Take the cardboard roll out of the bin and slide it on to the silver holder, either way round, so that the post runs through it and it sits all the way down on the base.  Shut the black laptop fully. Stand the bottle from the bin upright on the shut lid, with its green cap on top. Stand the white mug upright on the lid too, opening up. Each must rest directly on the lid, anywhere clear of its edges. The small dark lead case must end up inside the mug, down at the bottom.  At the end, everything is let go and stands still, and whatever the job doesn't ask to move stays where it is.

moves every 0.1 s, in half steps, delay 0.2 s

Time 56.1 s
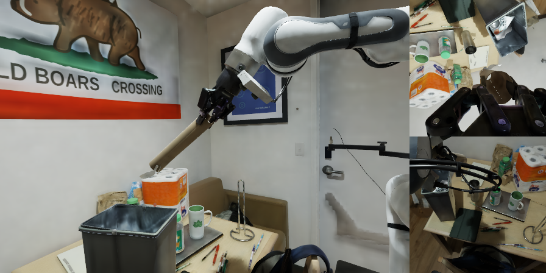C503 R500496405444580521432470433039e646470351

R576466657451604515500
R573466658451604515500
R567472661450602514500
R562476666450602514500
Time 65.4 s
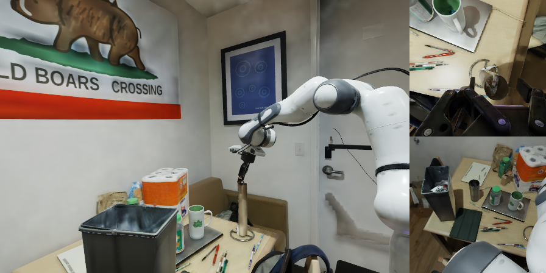C503 R546575520471595512538500593070e611478408

R504472500
R505500503
R505512503
R505512503
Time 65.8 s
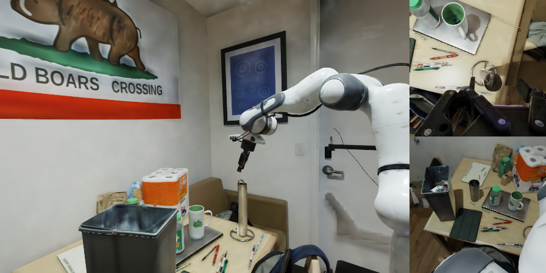C503 R546560519470595512538500593070e613476404

R504512505
R503510504
R500508504
R500504504
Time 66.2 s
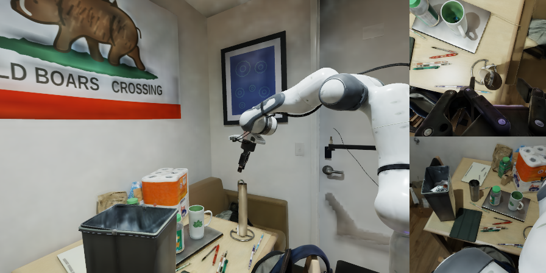C503 R547560519472595512538500592070e613476404

R498500504
R498498504
R498496504
R498498504
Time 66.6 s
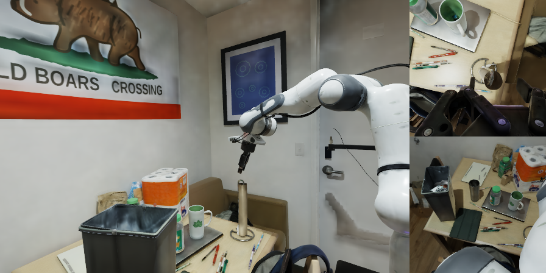C503 R547562519473595512539500592070e613476404

hold
hold
hold
hold
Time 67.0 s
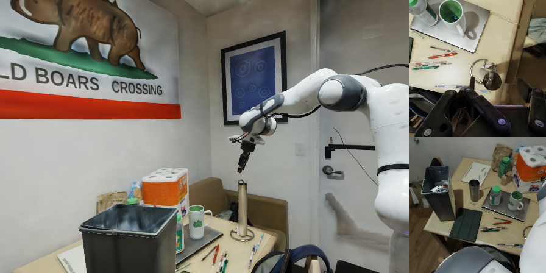C503 R547561520472595512539500592070e613476404

hold
hold
hold
hold
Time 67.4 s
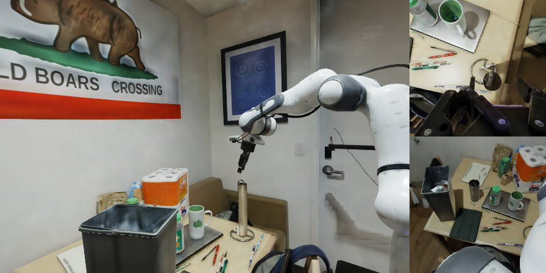C503 R547561520473595512539500592070e613476404

hold
hold
hold
hold
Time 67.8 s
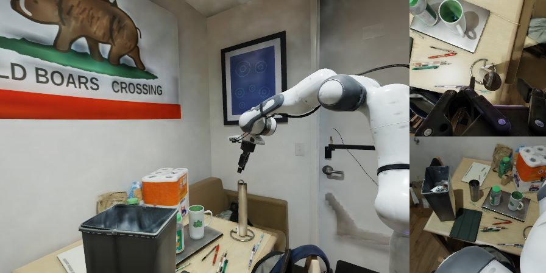C503 R547561520473595512539500592070e613476404

hold
hold
hold
hold
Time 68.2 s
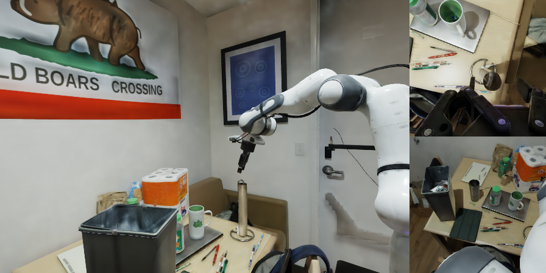C503 R547561520473595512539500592070e613476404

done
